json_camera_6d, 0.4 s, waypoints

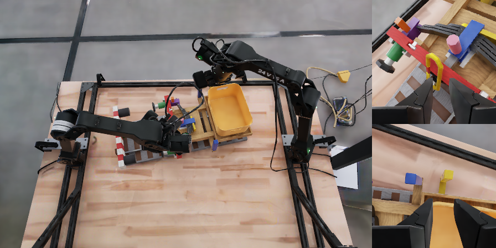R 109 -168 968, -13 10 99, 94 -30 15, 19. L -62 11 939, 15 -28 95, 76 65 7, 15. Camera 1017, -1 -43 -90
{"right": {"position": [0.109, -0.168, 0.968], "rotation": [-0.307, -0.950, 0.055, 0.943, -0.296, 0.154], "gripper": 0.019}, "left": {"position": [-0.062, 0.011, 0.939], "rotation": [0.631, -0.710, -0.312, 0.760, 0.646, 0.066], "gripper": 0.015}}

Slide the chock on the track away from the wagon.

{"right": {"position": [0.113, -0.178, 1.022], "rotation": [-0.203, -0.963, 0.178, 0.978, -0.191, 0.083], "gripper": 0.021}, "left": {"position": [-0.062, 0.011, 0.939], "rotation": [0.630, -0.710, -0.314, 0.760, 0.646, 0.065], "gripper": 0.014}}
